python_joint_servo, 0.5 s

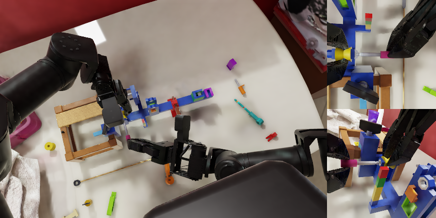R joints -14 -34 81 -106 -91 -19 -20, 290 104 118, 54 68 -50, -1 -59 -81, 14. L joints -85 20 -121 -62 -10 -48 -53, 390 106 121, -25 0 -97, 4 100 -1, 21. Camera 168 29 942, 23 -8 -97, -33 -94 0
right.servo_j([-0.253, -0.594, 1.406, -1.858, -1.592, -0.337, -0.356])
right.gripper.move(0.014)
left.servo_j([-1.484, 0.341, -2.120, -1.084, -0.182, -0.834, -0.930])
left.gripper.move(0.021)

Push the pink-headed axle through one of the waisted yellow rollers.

right.servo_j([-0.284, -0.585, 1.385, -1.834, -1.628, -0.308, -0.346])
right.gripper.move(0.000)
left.gripper.move(0.000)
